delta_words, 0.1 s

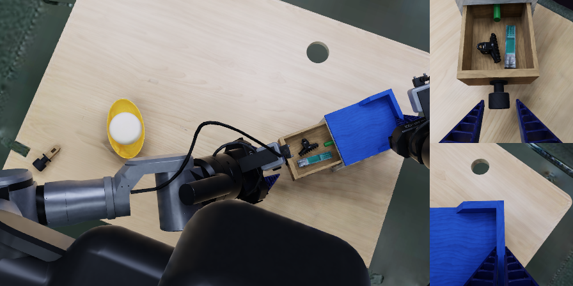R 357 1084 226, -21 81 54, 94 0 35, 9. L 115 1143 141, 67 70 24, 34 0 -94, 41. Camera 1226, 0 99 16, 100 0 0

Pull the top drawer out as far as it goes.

R right 3 tipaway 0 close 9 L right 4 up 25 away 1 tipnear 1 tipleft 2 open 1
